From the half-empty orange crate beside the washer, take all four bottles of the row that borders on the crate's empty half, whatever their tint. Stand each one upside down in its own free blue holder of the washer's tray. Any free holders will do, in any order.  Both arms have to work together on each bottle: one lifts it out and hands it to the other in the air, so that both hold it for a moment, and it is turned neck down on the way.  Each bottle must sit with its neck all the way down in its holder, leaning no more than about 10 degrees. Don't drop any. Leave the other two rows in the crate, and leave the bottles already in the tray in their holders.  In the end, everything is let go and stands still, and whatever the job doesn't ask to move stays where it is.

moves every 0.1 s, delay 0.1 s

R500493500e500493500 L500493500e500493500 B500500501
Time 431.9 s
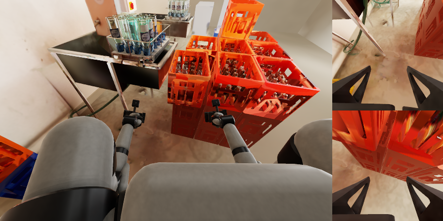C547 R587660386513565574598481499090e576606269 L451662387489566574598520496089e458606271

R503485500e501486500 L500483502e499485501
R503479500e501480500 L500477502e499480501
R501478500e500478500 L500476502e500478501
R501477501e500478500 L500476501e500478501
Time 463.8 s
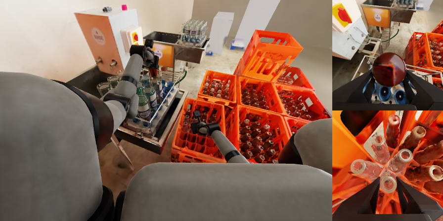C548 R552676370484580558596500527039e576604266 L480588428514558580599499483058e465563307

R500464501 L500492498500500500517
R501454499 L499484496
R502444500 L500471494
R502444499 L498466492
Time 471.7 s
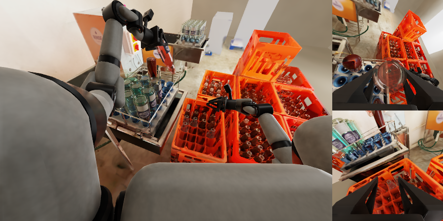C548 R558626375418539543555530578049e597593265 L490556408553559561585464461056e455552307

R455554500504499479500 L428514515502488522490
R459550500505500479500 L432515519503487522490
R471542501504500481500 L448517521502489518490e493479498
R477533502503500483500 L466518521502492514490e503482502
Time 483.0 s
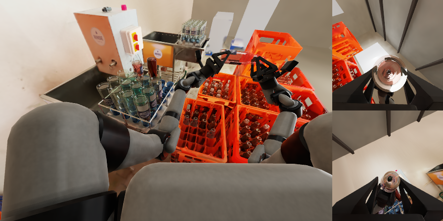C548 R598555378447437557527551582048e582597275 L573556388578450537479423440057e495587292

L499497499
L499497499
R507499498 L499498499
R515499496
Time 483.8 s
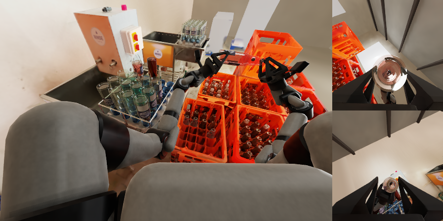C548 R609554375445438556527550582048e590592275 L571557392581459541489420441057e493584295

R505523512493494472500 L477474538503488529490
R501531515492493465500 L475475534503489532490
R500536515491493461500 L463483529502489535490
R499536513491493459500 L452488527502489535490
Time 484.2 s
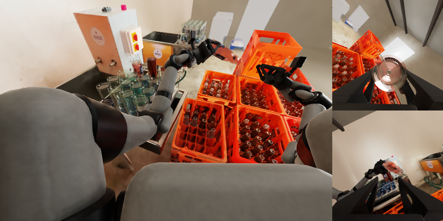C548 R607567380419474553540542581049e603579276 L558552408583497555535426443057e487572304

R496540512491492459500 L443493519501490535490
R496542510491492460500 L435496516500490536490
R494544507491492460500e510464508 L432499510500491536490
R491546505492492460500e507469507 L430501508500492535490
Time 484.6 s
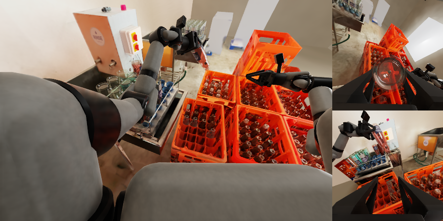C548 R601585384413530539547527584049e610565280 L533555414566538565574454451057e476560309

R493550502493492459500 L439512504499493534490
R492550499493491460500 L447522502499492533490
R488550495494490460500 L467528501499494525490
R487552491494489460500 L481528501500496518490
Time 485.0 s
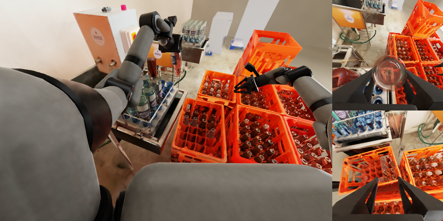C548 R596608383440577523545509589048e610559282 L512566415537563568591489460057e468553310

R487555484493489461500 L492518500500497511490e505508499
R489553481494489461500 L498510501501498506490e507510499
R488551477494487462500 L503501500
R485550475494485463500 L506496499
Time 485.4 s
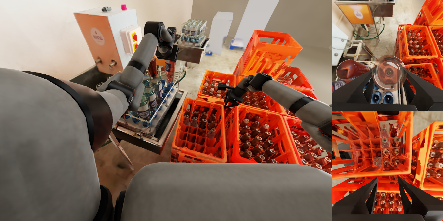C548 R590632373488599505528499596048e607558285 L509573415527567569593500463057e469555309

R488545474495486465500 L505493499
R489541474495487468500 L504493500
R494533480496490474500 L504493500
R498528485497492478500 L503494500
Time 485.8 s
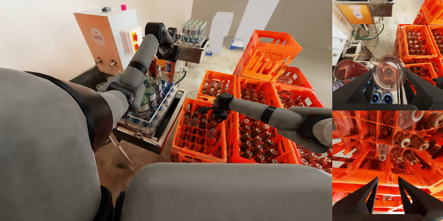C548 R583651361532595499506499600048e599562289 L509573415528567569593500463057e469556309

R501518493499496486500 L503494500
R503510499500498491500 L502495500e505503500
R506503502501500495500 L501496500e505503500
R506501500500501497500
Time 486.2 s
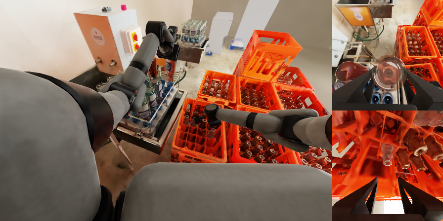C548 R582656359544590500500500600048e593565292 L510570416528565570593501462057e470556309

R506500500 L500502499
R506500500 L499503499
R506499500 L499502500
R506499500
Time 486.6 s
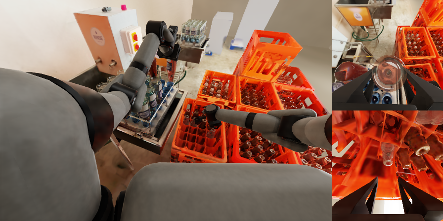C548 R583656359544590499501500600048e592566292 L510571415529566570593500462057e470556309

R505500500 L499498501
R504500500
L500498500
hold
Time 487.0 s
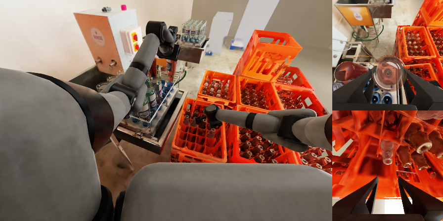C548 R584656359546589499502500600048e592566292 L510572415528566570593500462057e470557309

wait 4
R499506500 L499502500
R499512500 L498506499
R497526498 L497510498
R496537499501499502500 L497512498
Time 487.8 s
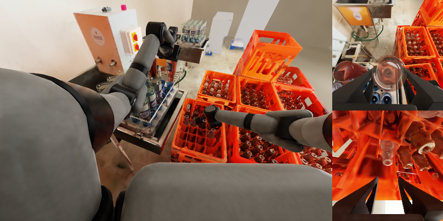C548 R585660360547588499503499600048e590569292 L510573415529566569592499462057e470558309

R494539497 L497512499
R493535496 L499510500
R492525499 L500509501
R493519501 L500511500
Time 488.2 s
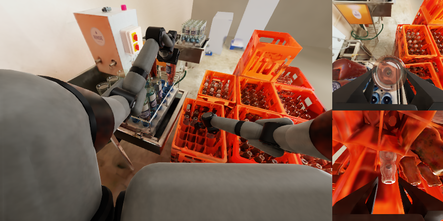C548 R584673358546589499503500600048e583576292 L510576415529566569593499462057e469560308

R495514501 L499517501
R497512501 L499521501e503512497
R497507500 L499522501e504512496
R496503500 L501520501
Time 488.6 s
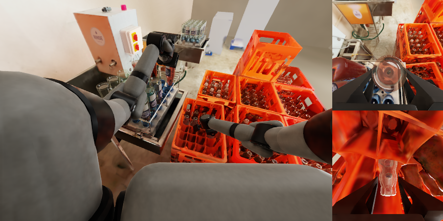C548 R584677359546589499503500600048e580578293 L509581415528566570593501462057e469563307

R497501501500499501460 L501518501
R498501501500499501460 L502515502
R497501501500499501463 L501509501
R497500501500499501463 L501505500
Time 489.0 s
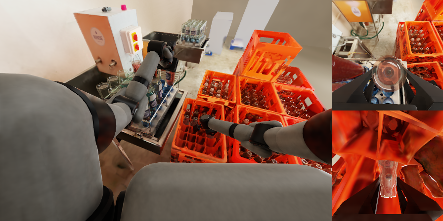C548 R584678359546589499503500600037e579579293 L509588416528566569593500463057e470565307

R497500501500499501463 L500503500
R498500501 L500503500
L500502500
L501503500
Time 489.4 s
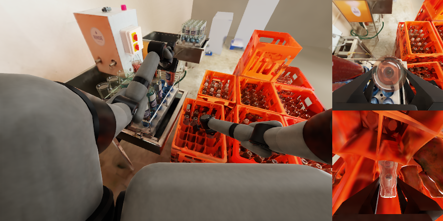C548 R584678359545589499502500600037e579579293 L509588416528566569593500463057e470565307

L500503500
L500502500
hold
hold
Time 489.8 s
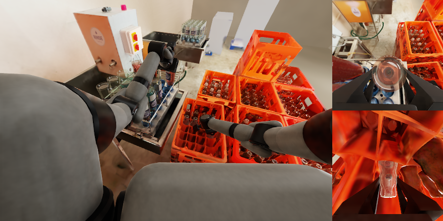C548 R584678359545589500502500600037e580578293 L509588416528566570593500462057e470565307

R499493499 L500500500500500500519
R499485499 L500500500500500500519
R500465501 L500493498500500500517
R502448502 L499487496
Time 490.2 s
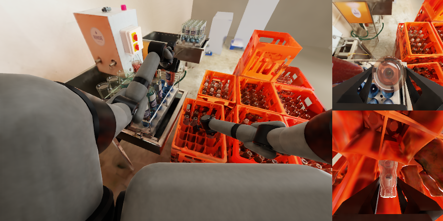C548 R583674358545589500501499600038e584575292 L509587416529565570593500462074e470565307

R502439503 L498470494
R504438503 L496457493
R506435503 L510447494502502490500
R507434502 L526448493504504481500
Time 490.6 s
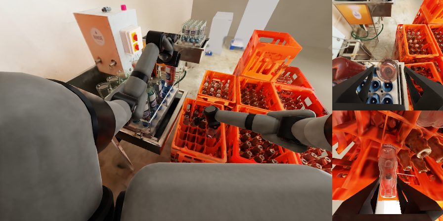C548 R581652358543590499500501600037e595562291 L510572414532563571592497461074e471564307

R506429504498501510490 L547458491504507472516
R507425504494501523490 L561469490503509467516
R518418511497501528490e538446474 L567475488502510464510
R526419512499502527490e532450473 L567477486502511463500
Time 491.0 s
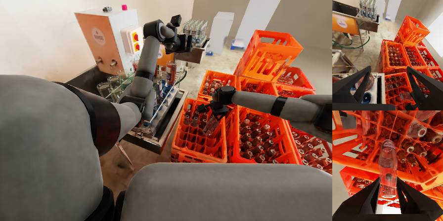C548 R578630358520598492498508600037e605549287 L528557412558542570582467452088e478567307

R530423513504502527490 L566481479501513463500
R532424515508502527490 L562486475499515464500
R536430512511503527490 L555497467497517465500
R542435510513504527490 L549503462496517465500e524529476
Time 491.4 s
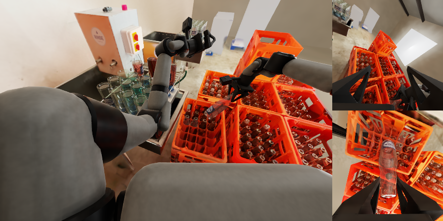C548 R588595365472596501496497600037e616533275 L557548401584498554539432437089e491577300

R547441507515506527490 L537515462495516468500
R549439507518507529490 L528519463495516469500
R546444505519507528490 L519515472496513475500
R543448504520507527490 L515514480496510480500
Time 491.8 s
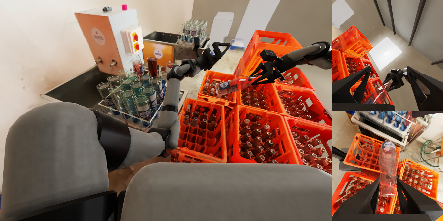C548 R602575367439576522507478597037e621529267 L569553388587467538498423437089e497586293

R532460503516505522490 L508505489498506486500
R524468502513504517490 L507499493499504491500
R509479500508502510490 L503497498500502495500e495499502
R501482501505501506490 L502497499e492499503
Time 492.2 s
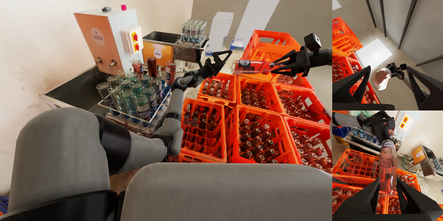C548 R615561369422547542524461589037e622531265 L572555384581452532478423440089e498589290

R499487501502500502490
R500489501
R500491500
R501491500
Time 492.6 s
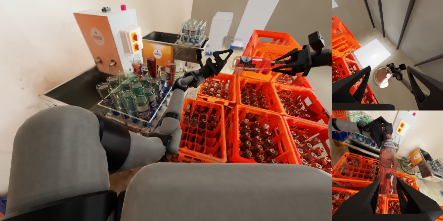C548 R614560369421545542525461589037e622531265 L572555384582451531478424439089e497589290

R501491501
R500492501
R500494500
R500498499
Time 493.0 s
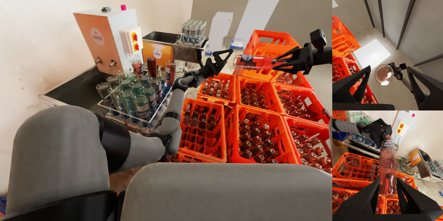C548 R614558369422545543525460588037e622531265 L572555384581451531478424439089e497589290

hold
hold
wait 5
R494499501501500503490
R487498502502501505490
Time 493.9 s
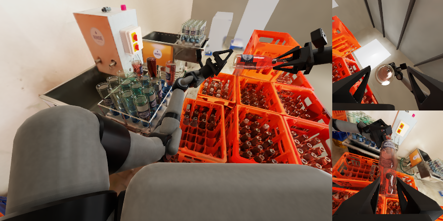C548 R614557369421545543525460588037e622531264 L572555384582451531478424439089e497589290

R477499505502501506490
R472501507502501505490
R471502508
R474501508
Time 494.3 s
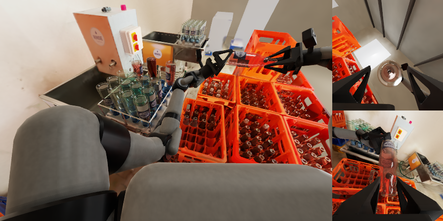C548 R602558371418537544529460587037e622530263 L572555384582451531478424439089e497589290

R484499507 L500500500500500500487
R491497505 L500500500500500500487e494500501
R498498503 L500499500500500500460e494500501
R499500502 L500500500500499501460
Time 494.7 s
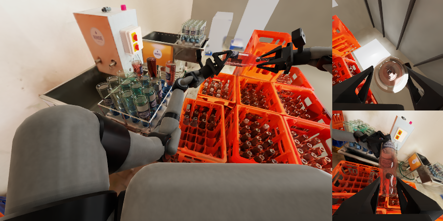C548 R598557373419538544529460587038e622529263 L572555384582452531478423440062e496589291

L500499500500499500460
L500500500500500500460
L501499500500500500460
L500498500500500500460
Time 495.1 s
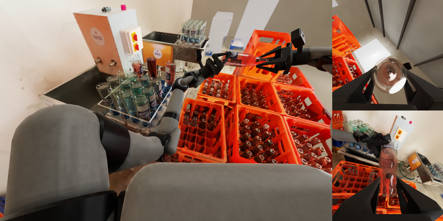C548 R598558373419538544529460587037e622529263 L572555384582452531478423440058e496589291

hold
hold
hold
hold
hold
R500498500
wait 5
R500499500500500500514
R499499500500500500512
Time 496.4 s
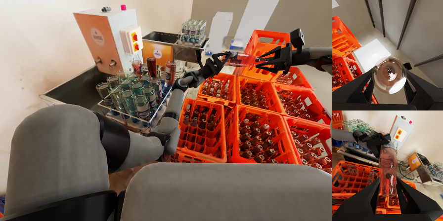C548 R598558373419538545529460587038e622530264 L572555384582452532478423440058e495589291

R499499500500500500511
R500503498 L499498500
R501504499 L499496500
R501504499 L499495500
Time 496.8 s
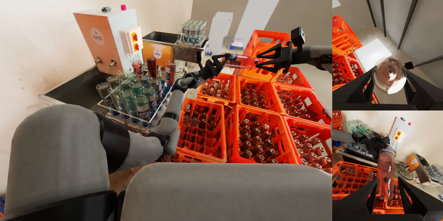C548 R598556373419537545529458586048e622529264 L572557384582453532479422441058e495589291

R501503499 L499496500
R506503497 L500496500
R512502495 L500497500
R527500492 L498490503501500503490
R537499489 L495484506501500506490
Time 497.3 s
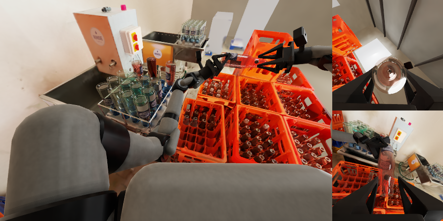C548 R600556372418537544529459587048e622530264 L572557384582453532479422441058e495588292

R540501489 L486468513502501518490
R533502489 L480457516503503528490
R522502492 L458459517505502535490
R515502495 L444469513506501538490
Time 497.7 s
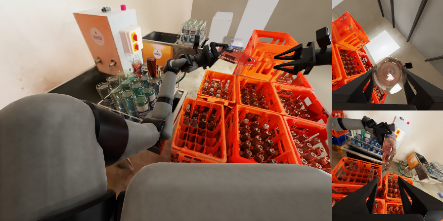C548 R616555368419538545530459586048e622530264 L563545390595484528504420440058e488576301

R505501498 L431494511505497538490
R502502499 L422509513504493535490
R500502499 L421519511504491532490
R500502499 L420525512504488531490
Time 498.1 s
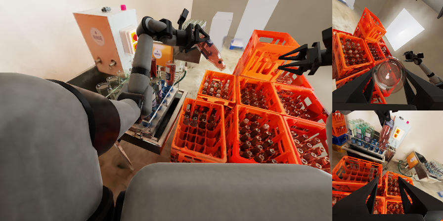C548 R617555368419538545529459586048e622531264 L540545392592523531538433436058e474562308

R500502499 L421525513506486532490e447482493
R500502499 L423525514506486532490e448480490
L425525517507484532490
L425523522509482533490
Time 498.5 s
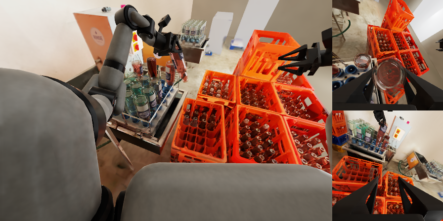C548 R617556367419538545529459587048e622531264 L506559397563560549576467444058e455557306

L445524521508485528490
L461522521507488522490
L478515517505492513490e495490499
L487510513503495507490e497490500
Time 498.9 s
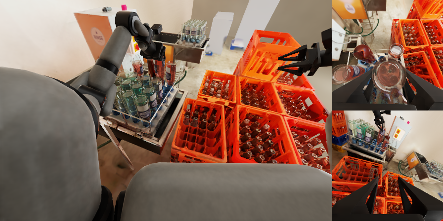C548 R617556367419538545529459587048e622531264 L492570404534571561589497454058e450554304

L491500508502497503490
L491494506502497502490
L492493504502498501490
L491495504502498501490
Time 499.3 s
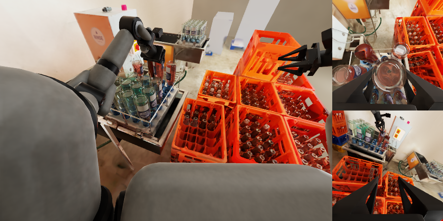C548 R617556367419538545529459587048e622531264 L492572405533572561589498455058e449553304

L492495504502498501490
L493495504502498501490
L495496503
L496496502
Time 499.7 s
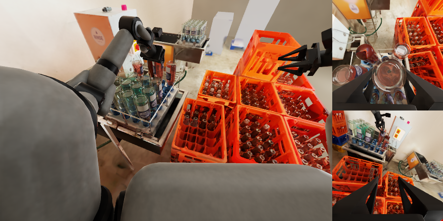C548 R617556367419538545529459587048e622531264 L491571405532571562590498456058e449553304

L497497501
L498498501
hold
hold
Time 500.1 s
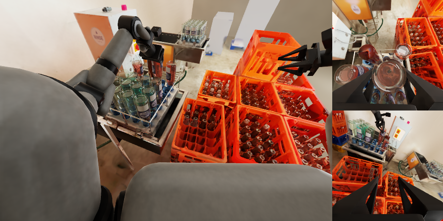C548 R617556367419538545529459587048e622531264 L490570406531571563590499457058e449553304

hold
hold
L499504500
L498507500
L498511499
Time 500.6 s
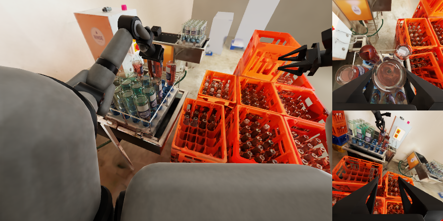C548 R617556367419538545529459587048e622531264 L490571406531570564590499457058e449553303

L499514498
L501513498
L501512498
L502512498
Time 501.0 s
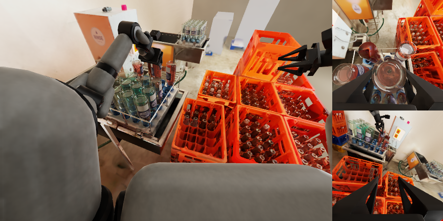C548 R617556367419538545529459587048e622531264 L489575406530571564590500457058e448555303

L503512498
L503516499
L502520500
L501523500
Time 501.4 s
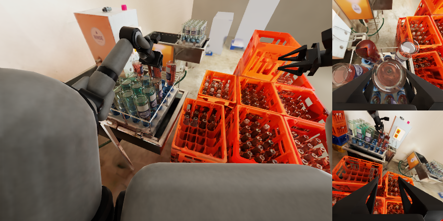C548 R617556367419538545529459587048e622531264 L489579407531570564590500457058e448557302

L500523501
L500521500
L500518500
L501511500
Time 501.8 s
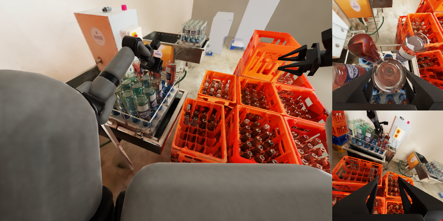C548 R617556367419538545529459587048e622531264 L488586407531570564590500457058e447559301

L501506499
L502503498
L501503498
L502503498
L502503498
L502503498
L501503499
L501502499
L500502499
hold
L500501499499500500519
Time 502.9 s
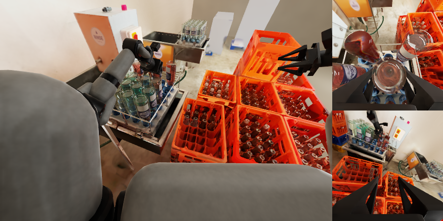C548 R617556367419538545529459587048e622531264 L488587408531571564590500457058e447559301

L500500499499500500519
L500500500499500500517
hold
hold
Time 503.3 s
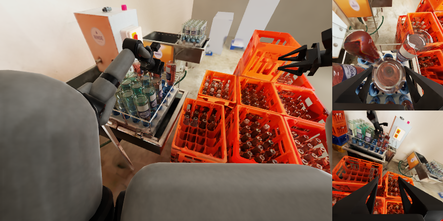C548 R617556367419538545529459587048e622531264 L489587408531570564590500457074e448559301

hold
hold
L500493499
L500485498
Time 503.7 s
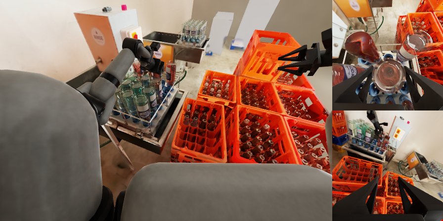C548 R617556367419538545529459587048e622531264 L488587408531571564590500457074e447558301

L498469496
L496456495
L492452483508499498500
L486458471513499496500
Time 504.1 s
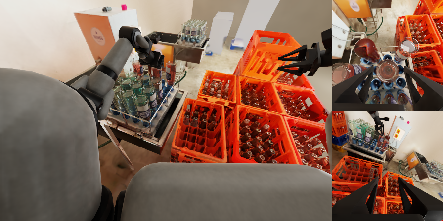C548 R617556367419538545529459587048e622531264 L489569405533567567590500456075e445558300

L482480465511499496500
L479497467507499497500
L486500475504500498500
L491499484502499499500e497518488
